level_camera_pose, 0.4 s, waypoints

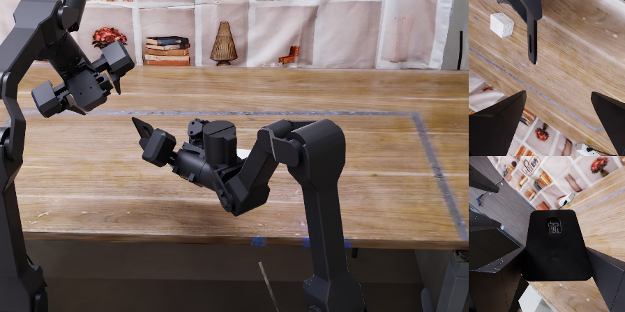R -157 696 1032, -77 5 64, 48 71 51, 60. L -257 603 1059, 23 87 44, -86 39 -33, 73. Camera 855, 0 57 82, 100 0 0
R461674508423505564548571551060 L436651515523587544414539467073

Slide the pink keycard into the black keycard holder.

R465676509429518568560566545040 L433648512520584550414540467086
